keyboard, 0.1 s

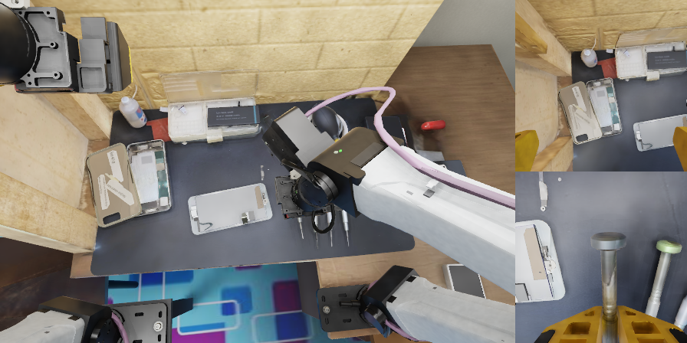R 95 517 145, -5 99 12, 99 3 13, 9. L -194 252 212, -4 87 49, 100 1 6, 94. Camera 570, 4 93 37, 100 -4 0

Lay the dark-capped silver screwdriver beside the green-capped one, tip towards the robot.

R> d2 f7 s3 x9
